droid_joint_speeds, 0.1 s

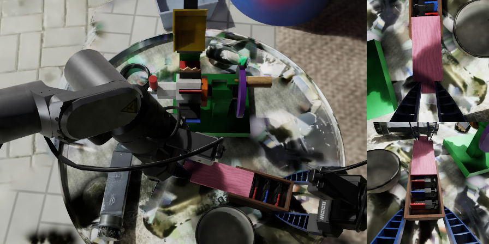R joints -14 -71 33 -110 72 -40 21, 315 -149 30, 20 74 -64, 97 -26 0, 58. L joints -81 53 -83 -92 -72 -54 -32, 364 34 51, -12 -44 -89, -96 27 0, 22. Camera 126 34 797, 41 1 -91, 3 -100 0

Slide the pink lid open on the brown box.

[0.03, -0.03, 0.04, -0.08, 0.07, 0.09, 0.10, 0.56, 0.05, 0.00, 0.06, 0.18, 0.17, -0.15, 0.30, 1.00]
